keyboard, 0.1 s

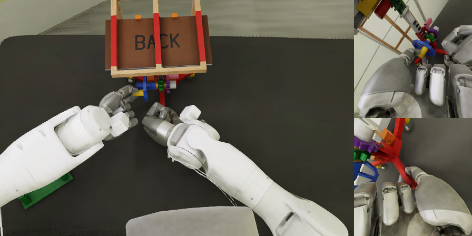R -41 975 355, 2 51 86, 100 -1 -1, 12, tips -45 -81 193, -43 -99 194, -28 -73 100, -8 -77 94, 10 -85 84. L -110 873 367, 72 16 68, -5 98 -18, 13, tips -45 82 191, -45 104 190, -28 77 99, -7 79 94, 11 85 83. Camera 1015, 0 95 32, 100 0 0

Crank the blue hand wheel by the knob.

R> x12 L> r1 w1 x13
